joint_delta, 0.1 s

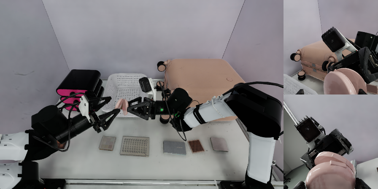R joints 52 112 57 77 -49 49, 195 53 296, -22 94 24, 79 32 -52, 57. L joints -59 58 21 44 -4 6, 188 107 315, 56 -81 14, -81 -58 -10, 58. Camera -166 0 682, 75 1 -67, 1 -100 0

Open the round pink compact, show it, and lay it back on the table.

R504500499501500500486 L609480503463656469486
